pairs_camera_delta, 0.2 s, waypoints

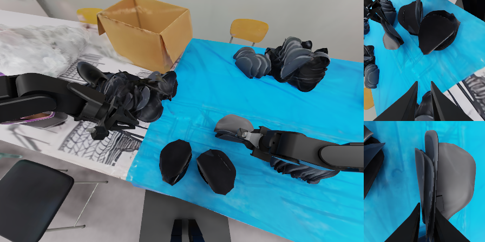R 251 79 476, -18 7 98, 37 -92 13, 16. L -163 11 414, 69 41 59, -67 68 31, 20. Base. Camera 569, 0 -50 -87

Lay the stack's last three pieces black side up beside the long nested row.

R: position x=+9 y=+16 z=-8 rotation rx=+4.9 ry=+2.3 rz=+4.7 grip=-16 | L: position x=+0 y=+0 z=+0 grip=+1 | base forward=+0 left=+0 turn_left=+0.0
